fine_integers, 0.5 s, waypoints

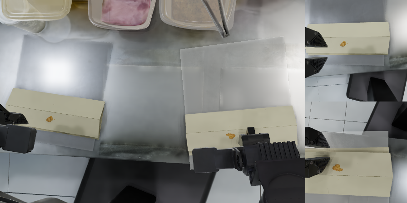R 208 -255 31, 0 0 -100, 91 42 0, 19. L 66 262 122, 0 0 -100, -98 -20 0, 20. Camera 228 -123 878, 1 14 -99, 35 -93 -13
20771,-25508,3092,-16864,-26495,-56,1900,6637,26216,12186,-24312,19870,51,1984

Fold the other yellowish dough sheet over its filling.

21725,-27884,11794,-16940,-26484,-94,2002,6617,26210,12168,-24315,19872,53,2028
